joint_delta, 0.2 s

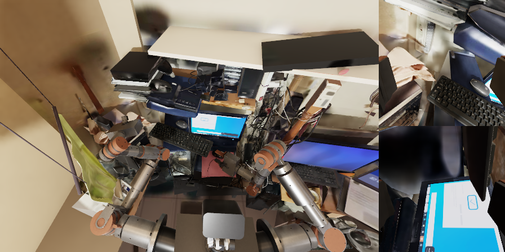R joints 26 111 -66 -120 -6 85 88, 443 -66 229, 64 75 -18, 25 1 97, 72. L joints -10 100 68 114 -140 130 22, 473 419 544, 94 1 -35, 11 -96 25, 72. Camera -86 77 1183, 63 4 -77, 5 -100 -2

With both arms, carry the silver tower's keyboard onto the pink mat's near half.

R482500514493464560415501 L500500500500500500500499
